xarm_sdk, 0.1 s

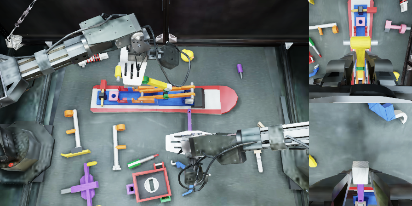R 50 -81 52, 27 0 -96, -1 100 -1, 23. L 197 99 196, 0 12 -99, 100 1 0, 15. Camera -127 -7 849, 35 5 -94, 3 -100 -4
right.set_servo_cartesian([50.2, -81.4, 51.6, -179.7, 15.5, -179.6])
right.set_gripper_position(325)
left.set_servo_cartesian([196.9, 99.1, 196.2, -179.8, -7.1, 90.3])
left.set_gripper_position(212)

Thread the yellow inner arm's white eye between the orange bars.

right.set_servo_cartesian([58.7, -79.6, 52.5, -179.9, 15.6, -180.2])
right.set_gripper_position(0)
left.set_servo_cartesian([197.1, 99.3, 196.1, -179.9, -7.1, 90.3])
left.set_gripper_position(0)
